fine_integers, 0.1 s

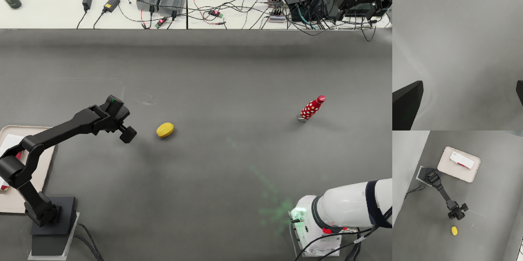R 365 -251 86, 38 -14 -92, -64 -76 -15, 79. Camera -71 -558 1032, 40 -1 -92, -1 -100 1
36478,-25127,8567,-28680,10961,-6452,7928

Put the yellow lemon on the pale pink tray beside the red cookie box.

35069,-37024,9082,-28002,14959,-8327,7931
